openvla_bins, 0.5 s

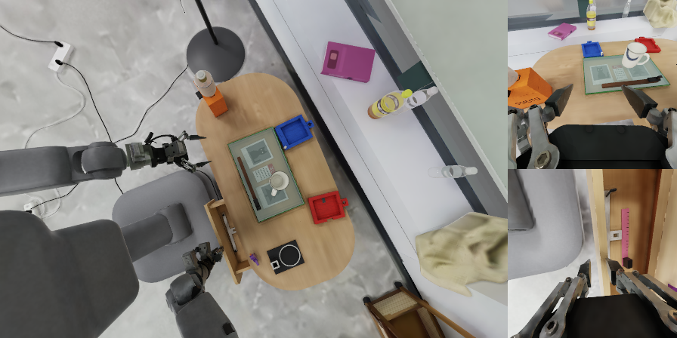R -162 376 839, 18 -1 98, 91 -38 -17, 30. L -169 -71 654, 79 -17 59, 25 97 -4, 88. Camera 841, 0 -6 -100

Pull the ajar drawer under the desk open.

112 134 128 128 128 128 87 128 128 128 128 128 128 255
